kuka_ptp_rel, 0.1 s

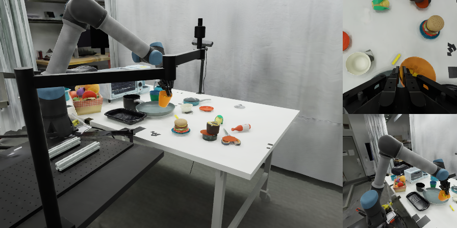R joints -204 -62 98 -130 -114 67, 590 -223 146, -10 -40 -91, -100 4 9, 8. Camera -576 -1071 524, 77 55 -33, 58 -81 0

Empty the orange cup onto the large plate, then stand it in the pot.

PTP_REL {A1 -0.01, A2 -0.02, A3 0.12, A4 -0.21, A5 -0.06, A6 -0.08}
GRIP(0.0)
